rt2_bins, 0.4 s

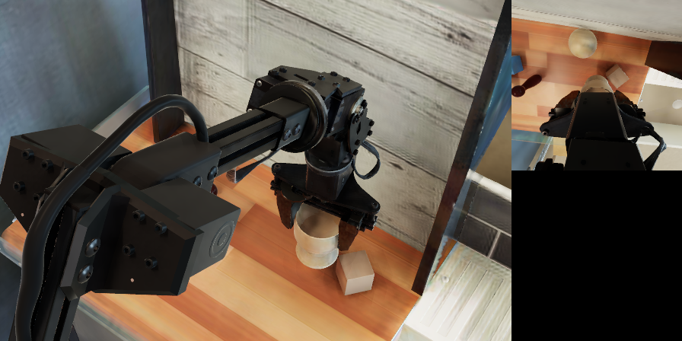R 395 33 91, 0 0 -100, 18 -98 0, 48. Camera 37 -170 672, 50 38 -78, 61 -79 0

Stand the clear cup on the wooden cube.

0 139 111 133 128 128 110 67
